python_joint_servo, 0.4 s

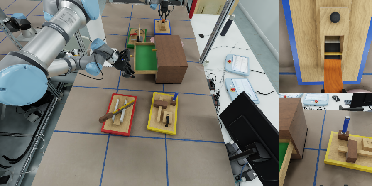R joints 20 -132 143 -45 67 71, 344 -472 276, 62 4 -79, 7 -100 0, 37. L joints -70 -110 -72 -140 -151 -144, 612 493 159, 4 -44 -89, 100 2 3, 32. Camera 415 -1131 1006, -2 57 -82, 100 5 1
right.servo_j([0.352, -2.309, 2.488, -0.792, 1.175, 1.233])
right.gripper.move(0.037)
left.servo_j([-1.228, -1.912, -1.248, -2.449, -2.643, -2.513])
left.gripper.move(0.032)

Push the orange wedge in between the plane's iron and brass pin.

right.gripper.move(0.036)
left.servo_j([-1.234, -1.933, -1.224, -2.402, -2.673, -2.482])
left.gripper.move(0.000)
